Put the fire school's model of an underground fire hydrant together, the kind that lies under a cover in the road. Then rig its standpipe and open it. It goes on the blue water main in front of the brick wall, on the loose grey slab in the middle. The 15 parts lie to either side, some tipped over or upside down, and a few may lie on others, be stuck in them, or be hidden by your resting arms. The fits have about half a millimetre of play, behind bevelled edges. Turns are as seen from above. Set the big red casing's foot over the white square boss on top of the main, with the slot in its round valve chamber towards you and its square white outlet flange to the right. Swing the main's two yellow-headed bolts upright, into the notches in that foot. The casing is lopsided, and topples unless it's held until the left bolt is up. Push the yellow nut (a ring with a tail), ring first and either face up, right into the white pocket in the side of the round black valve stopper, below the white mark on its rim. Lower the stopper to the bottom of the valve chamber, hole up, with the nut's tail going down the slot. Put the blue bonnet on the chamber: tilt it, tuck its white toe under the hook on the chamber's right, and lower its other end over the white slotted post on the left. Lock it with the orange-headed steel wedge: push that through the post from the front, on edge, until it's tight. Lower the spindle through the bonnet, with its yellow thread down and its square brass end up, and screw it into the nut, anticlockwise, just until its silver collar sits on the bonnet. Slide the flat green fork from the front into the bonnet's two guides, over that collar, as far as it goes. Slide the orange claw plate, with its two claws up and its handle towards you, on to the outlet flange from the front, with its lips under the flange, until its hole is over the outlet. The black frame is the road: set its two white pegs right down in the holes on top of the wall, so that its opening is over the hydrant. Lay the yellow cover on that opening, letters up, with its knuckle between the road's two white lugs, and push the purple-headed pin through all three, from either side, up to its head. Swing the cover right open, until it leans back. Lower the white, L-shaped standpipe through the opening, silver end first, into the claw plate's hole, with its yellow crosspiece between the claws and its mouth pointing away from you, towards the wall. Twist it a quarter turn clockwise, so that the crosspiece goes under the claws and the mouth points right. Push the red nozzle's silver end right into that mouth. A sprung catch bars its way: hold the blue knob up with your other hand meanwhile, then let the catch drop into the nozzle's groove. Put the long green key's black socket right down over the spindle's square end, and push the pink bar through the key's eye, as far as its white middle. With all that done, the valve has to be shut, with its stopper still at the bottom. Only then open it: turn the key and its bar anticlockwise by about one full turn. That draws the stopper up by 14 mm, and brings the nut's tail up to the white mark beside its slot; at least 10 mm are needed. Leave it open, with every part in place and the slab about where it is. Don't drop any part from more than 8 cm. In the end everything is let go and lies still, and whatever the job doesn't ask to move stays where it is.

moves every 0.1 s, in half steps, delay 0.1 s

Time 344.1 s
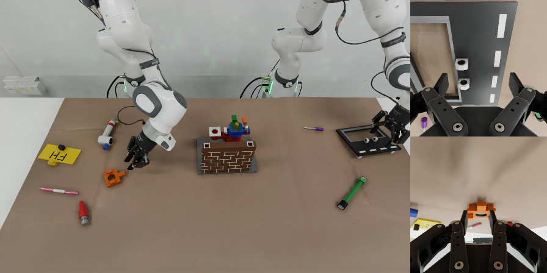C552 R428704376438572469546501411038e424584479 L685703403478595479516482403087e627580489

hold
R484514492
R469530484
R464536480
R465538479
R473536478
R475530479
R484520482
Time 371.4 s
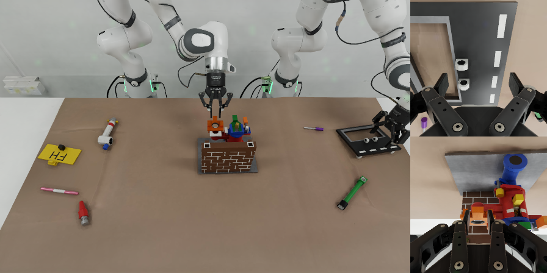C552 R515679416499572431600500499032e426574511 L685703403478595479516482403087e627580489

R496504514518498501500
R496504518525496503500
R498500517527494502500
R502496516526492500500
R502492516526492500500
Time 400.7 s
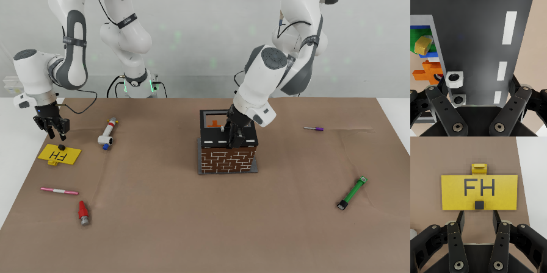C552 R352700405495596472402500520048e405574506 L522671382474597499503500400081e597582486

L500522503
L500524503
L500524503
L500520503
L500516503
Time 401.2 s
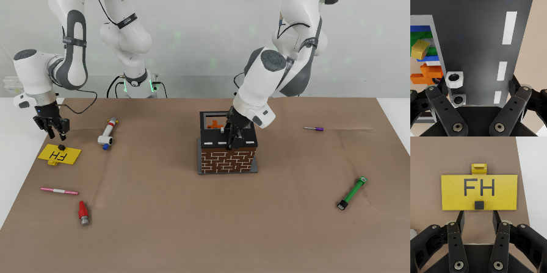C552 R352700405495596472402500520048e405574506 L522673382474597498502499400081e597582486

L500514503
L500514503
L500514503
L500512503
L500512503
L500512503
R499512496 L500512503
R499524493 L500512503
R498534488 L500512503
R500542484 L500512503
R499540483 L500512503
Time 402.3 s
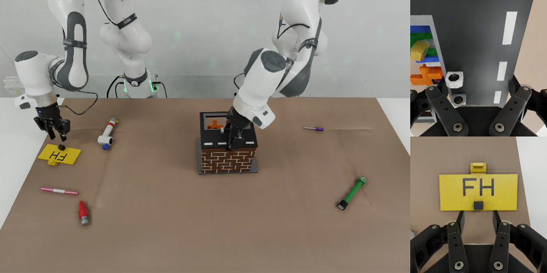C552 R352702405494596472402500521048e404574505 L522673382474596498502499400081e597582486

R499536483 L500512503
R499528483 L500512503
R501524482 L500512503
R499522480 L500512503
R500522477 L500512503
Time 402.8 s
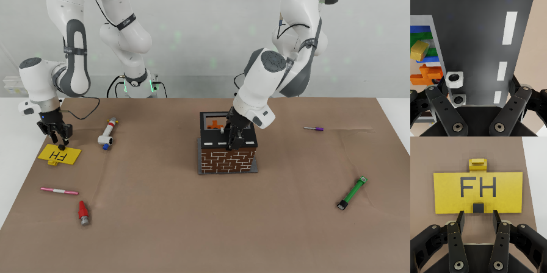C552 R352708404494596473402500521048e403575500 L522673382474596498502499400081e597582486

R499516480 L500512503
R499510480 L500512503
R499506480 L500512503
R499502480 L500512503
R499500480 L500512503
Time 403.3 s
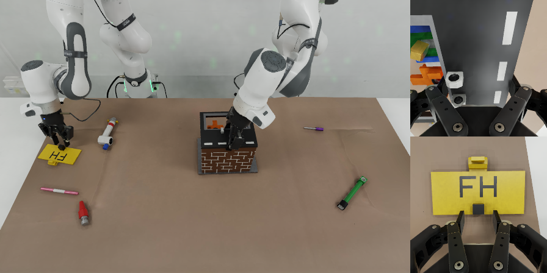C552 R352710404494596473402500521048e402576498 L522673382473596498502499400081e597582486

R501502482 L500512503
R500504487502500499460 L500512503
R501504492502500499460 L500512503
R502502499502500499460 L500512503
R501500502502502499470 L500512503
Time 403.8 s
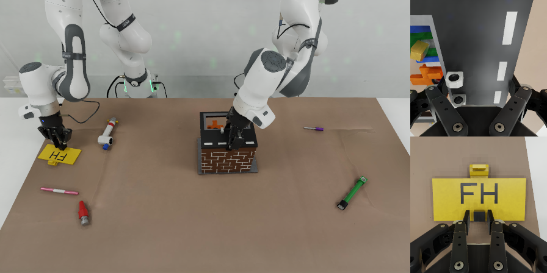C552 R352710401494596472402500520025e401576496 L522673382473596498502499400081e597582486

R502498503502502499482 L500512503
R502498506502502499482 L500512503
R502498506502502499482 L500512503
R501498504 L500512503
R501498504 L500512503
R501498504 L500512503
R501498504 L500512503
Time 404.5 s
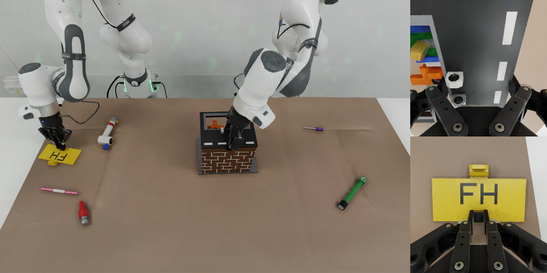C552 R352710401495596472402501521019e401577496 L522673382473596498502499400081e597582486

R501498504 L500512503
R501498504 L500512503
R501498504 L500512503
R501498504 L500512503
R501498504 L500512503
R501498504 L500512503
R501498504 L500512503
R501498504 L500512503
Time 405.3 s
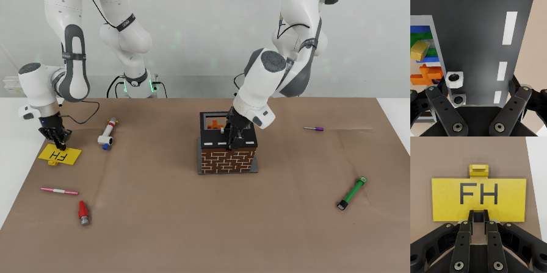C552 R352710401495596473402501521019e401576496 L522673382473596498502499400081e597582486

R499498506 L500512503
R498498504 L500512503
R498498504 L500512503
L500512503
L500512503
L500512503
L500512503
L500512503
L500512503
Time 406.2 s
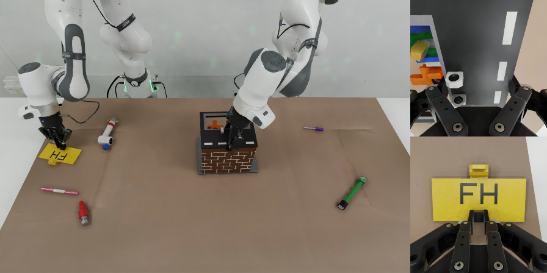C552 R352710402495596473402501521019e401576496 L522673382473596498502499400081e597582486

L500512503
L500512503
L500512503
L498504501
L500498500500500500490
L500498500500500500514
L500498500500500500506
L500498500500500500506
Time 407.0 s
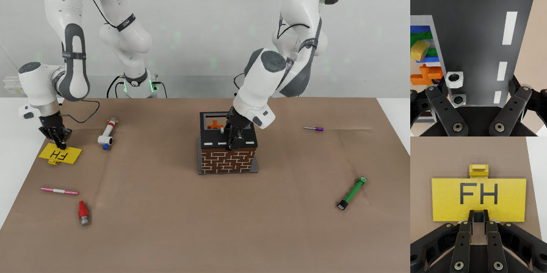C552 R352710402495596473402501521019e401576496 L522673383473596498502499400083e597582486

hold
L502494496
L503492495
L503494495
L503494495
L503494495
L503494495
L503494495
R502476499 L509470495
R502450499 L518448496
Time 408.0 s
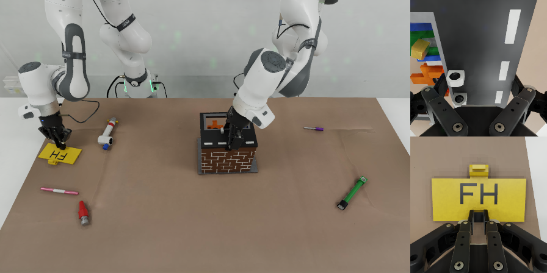C552 R352710402494596473402500521019e402576497 L522673383473596499503499400087e597582486

R514410499 L532416502
R527380502 L549392510
R569366504500502497490 L594410528499502493500
R608366504 L630440545498504488500
R646384504500500497490 L661492561499504483500
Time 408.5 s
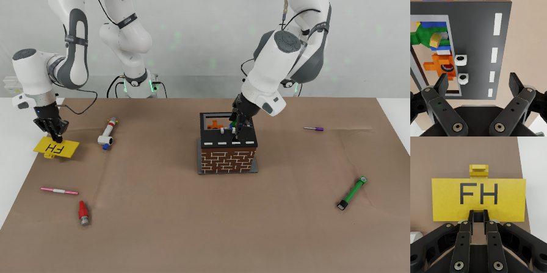C552 R356694401494596473402499519019e407574508 L528658383472596498502499400087e601580491

R667404511 L675532576500504477500
R673424516500498497490 L675560586500506474460
R671432520 L672572591499506473460
R663440519502498499490 L666576591498508471460
R657442518 L662578586495508471475
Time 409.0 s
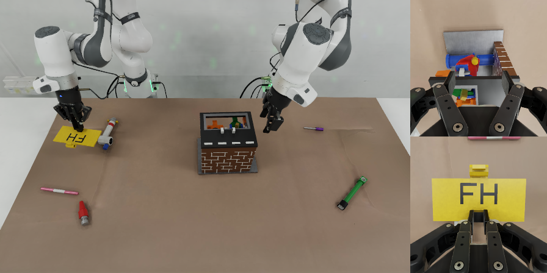C552 R387676401496596472401500515019e416573526 L558663393485599500499500400062e610575503

R636450514500500500490 L661578584495510471490
R620458512500500500490 L660578583495510471500
R574472510 L659578581495510471500
R539484507 L656578581495510471500
R514492504502504496490 L656576581495510471500
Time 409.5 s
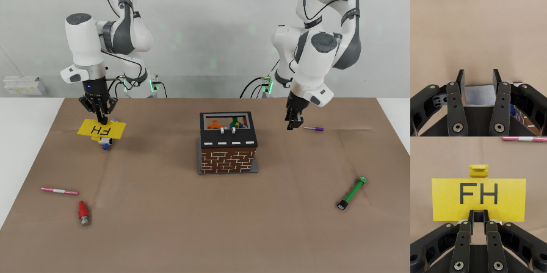C552 R410668403495596471401498511019e421575536 L587677406503600500494501400044e616573515

R507496502502506496490 L653576580495510471500
R507496502502506496490 L653574580495510474500
R506496501502504496490 L652572579495508478500
R507494499 L637564573495508481500
R506494498 L623556566496508485500
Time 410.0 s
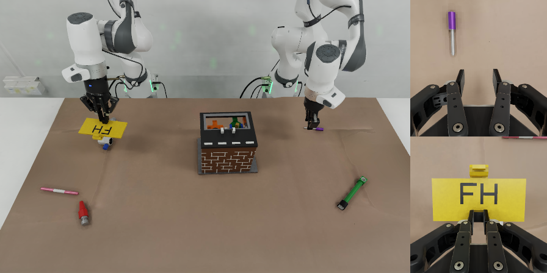C552 R410669403495596472401499513019e421575536 L615693418519598500490502401044e619574523

R506492498 L600542556496506488500
R506494498 L583534547495506491500
R506496498 L567522536495504494500
R506498498 L555516531495504497500
R504500499 L537506521495504497500
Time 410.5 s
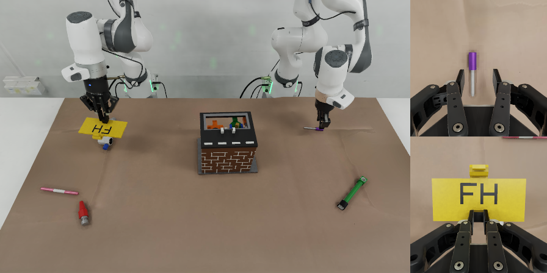C552 R411668403495596472401499513019e421575536 L633702426523597500488503401044e620574526

L524500517495504497500
L513494513495504497500
L510492510496504495500
L509492508496504495500
L509492508496504495500
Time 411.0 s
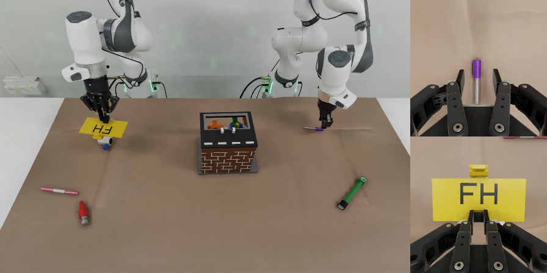C552 R411668403496596472401500514019e421575536 L635703428523597500488502401044e620574527

L507494509496502495500
L503496508
L501496504
hold
hold
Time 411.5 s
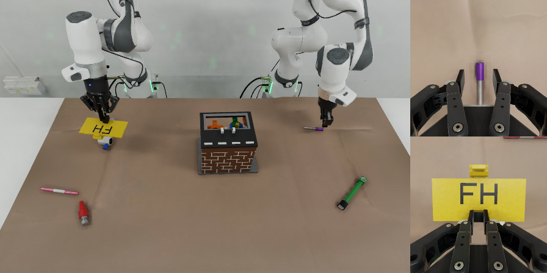C552 R411668403496596472401500514019e421575536 L636702429524597498486501401044e620574530

hold
L500504497
L500504497
L500504497
L500504497
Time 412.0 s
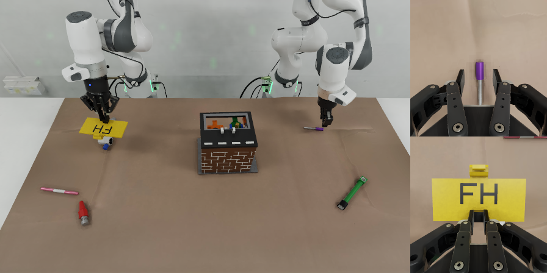C552 R411668403496596472401500514019e421575536 L636702429525597497486501401044e620574531

L500504497
L502504499
L502504499
L502504499
L502504499
L502504499
L500504497
hold
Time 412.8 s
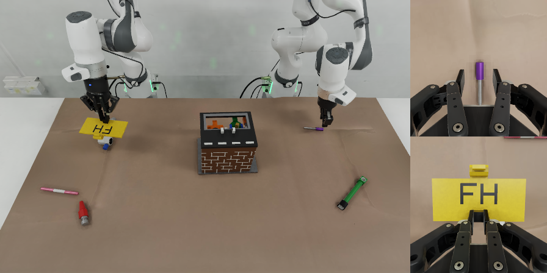C552 R411668403496596472401500513019e421575536 L636702429525597497487501401044e620574531

hold
L502500496
R509498495e496498495 L501498494
R538492483502498499490e490496485 L501496494
R585480466502494499490e480492468 L501496494
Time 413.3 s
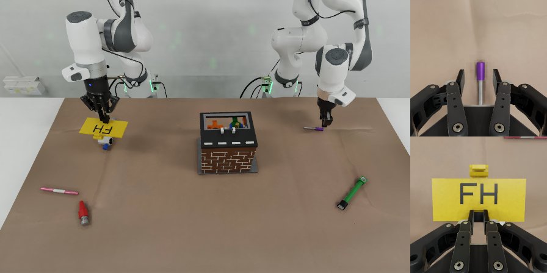C552 R412668403496596472401500513019e420575536 L636703429525597498487501401044e620574530

R637468448503492498490e471488444 L500498497
R687458433506492498490e467484416
R723456431506490501490e473484391
R750458435505490503490e487488370
R768462449504492505490e506494360
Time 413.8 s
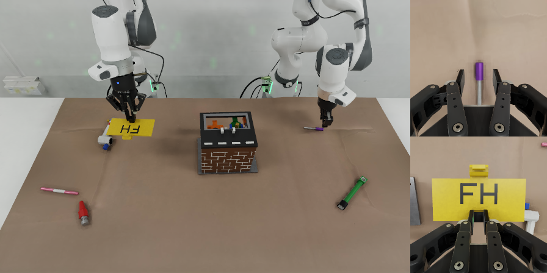C552 R443660398502596473400504505019e417573529 L636702429525597498487501401044e619574530

R778466468503494508490e528502358
R777470490499496508490e550510366
R765474507496498508490e568518380
R743480520493500508490e576522399
R709484526492502509490e578526418
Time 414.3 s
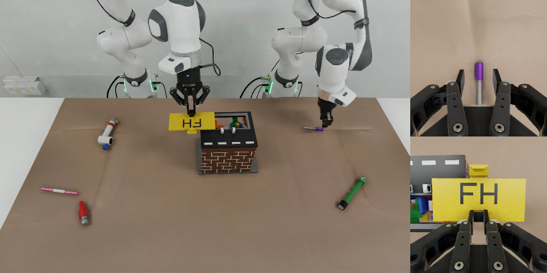C552 R497654400504597475400503497019e420573510 L636702429525597498487501401044e619574530

R665486522491502507490e570524437
R611490509491504505490e554520455
R558492490491506505490e536514471
R520494477492506506490
R500494472492506506490
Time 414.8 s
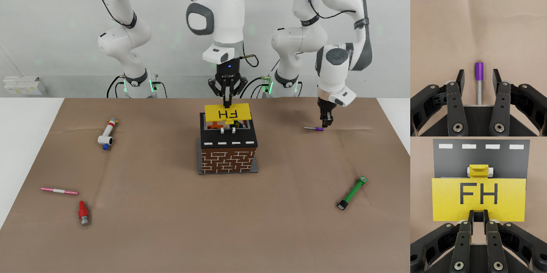C552 R524653408504597474400502495019e430576502 L636702429525597498487501401044e619574530

R497494474491506505490
R500496477491506505490
R502496480491504505490
R503498485494504505490
R504500489
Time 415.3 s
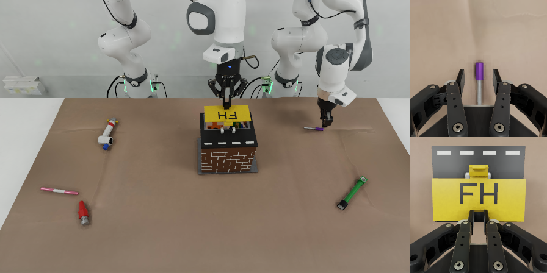C552 R523652406502596472400501497019e430577501 L636702429525597498487501401044e619574530

R502500493
R502500496
hold
hold
hold
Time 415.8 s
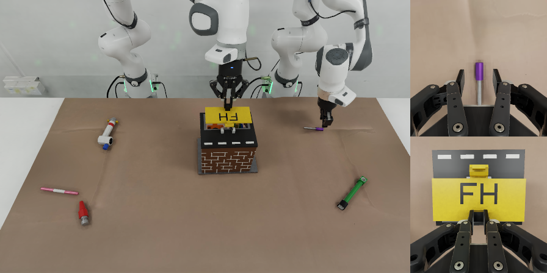C552 R524652405500596471400500498019e432577500 L636702429525597498487501401044e619574530

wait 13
R497516505
R497532510
R497540510
R498544507
R500534503
R502522499
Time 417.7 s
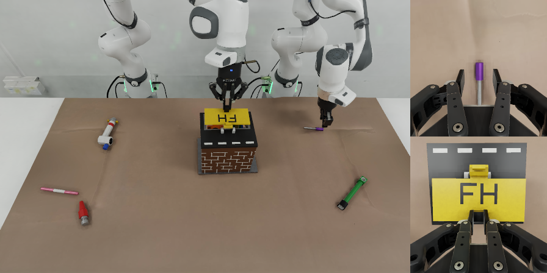C552 R524656406499596472400498498019e432577500 L636702429525597498487501401044e619574530

R503514498
R503508498
R503508498
R503508498
R500508497
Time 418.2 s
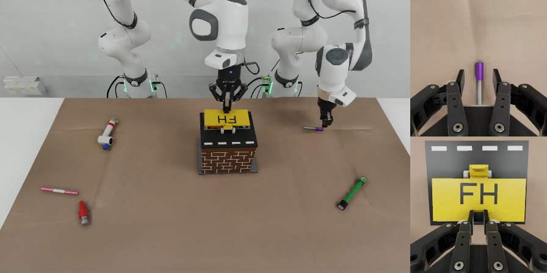C552 R524657406499596471400499498019e432577500 L636702429525597498487501401044e619574530

R499506498
hold
hold
hold
hold
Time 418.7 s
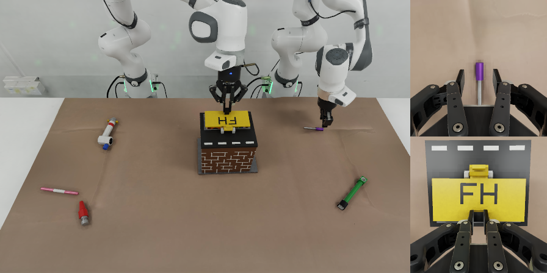C552 R524659406500596471400499498019e432577500 L636702429525597498487501401044e619574530

R498498501
R500500503
R499500506497500500490
R501502507
R502504509
R502506509
R502508509
R502508509
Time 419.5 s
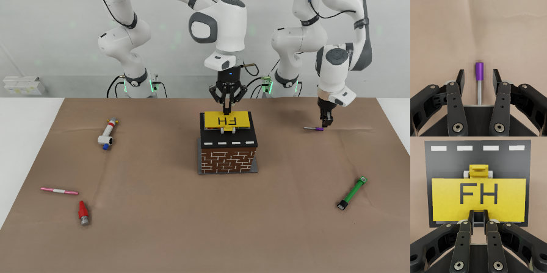C552 R524659406500595470400500498019e431577500 L636702429525597498487501401044e619574530

R501510507
R502512506
R502510506
R501510504
R501510504
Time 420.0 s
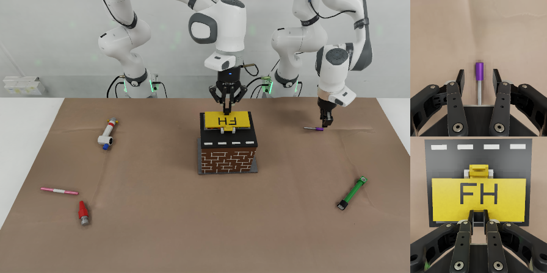C552 R524660406501595469400500498019e431577501 L636702429525597498487501401044e619574530

R501510504
R501508504
R500508503
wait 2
R502496499
R502496499
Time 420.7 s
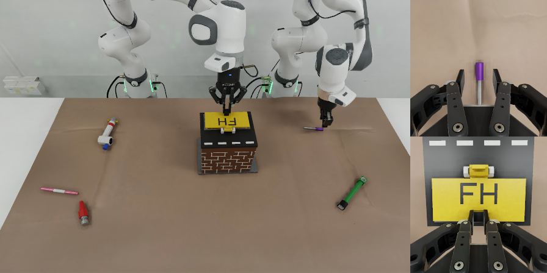C552 R524661407500595470400500498019e431577501 L636702429525597498487501401044e619574530

R502496499
R502496499
R502496499
R502496499
R502496499
R502496499
R500496497
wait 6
R500508500
R500512500
R500516500
R500522500
R500526500
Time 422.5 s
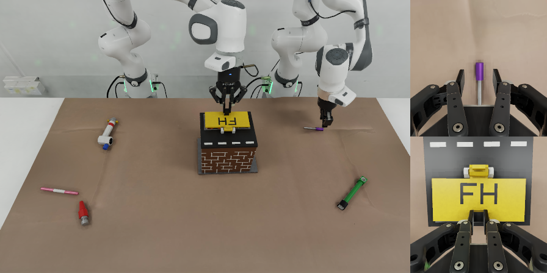C552 R524661407500595470400500498019e431577500 L636702429525597498487501401044e619574530

R500528500
R500524500
R500520500
R500516500
R500516500
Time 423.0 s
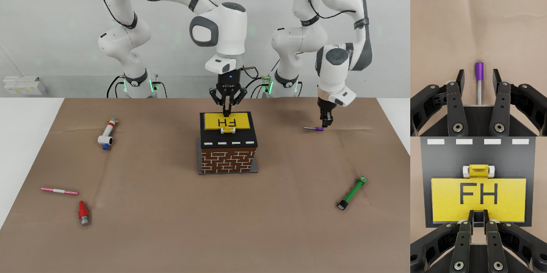C552 R524663407500595470400499498019e432577500 L636702429525597498487501401044e619574530

R501516502
R500514503
R500500500
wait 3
L503510498
R500498503 L506522498
R500498503 L508532497500502503500
R499498506 L512544496
R499498506 L515548496
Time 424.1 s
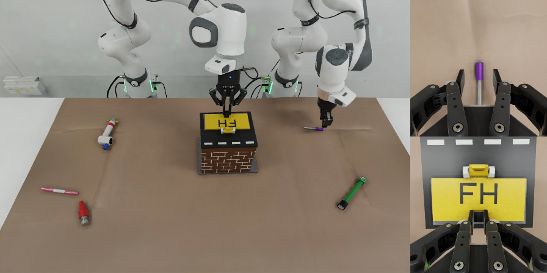C552 R524663407500595470400499498019e432577500 L636703429525597498487501401044e619574529

R499500506 L516548498
R499500506 L516546498
R499498506 L516542498
R499498506 L517540499
R499498506 L517540499
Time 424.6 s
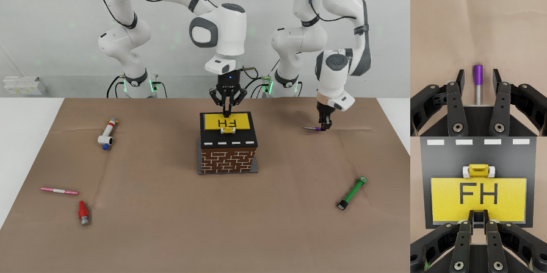C552 R524663407500595470400499498019e432577500 L637708428524597498487501401044e619574524

R499498506 L516532500
R499498506 L514526499
R499498506 L513522500
R499498506 L512518498
R499498506 L512518498
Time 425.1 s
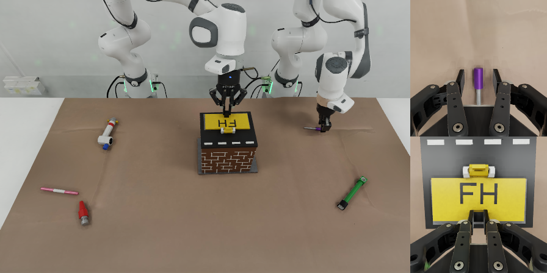C552 R524663407500595470400499498019e432577500 L637710428523597499486502401044e619573521

R499498506 L512518498
R499498506 L508516501499500498460
L505512503500500500460
L501506502500500500460
L500502500500500500474
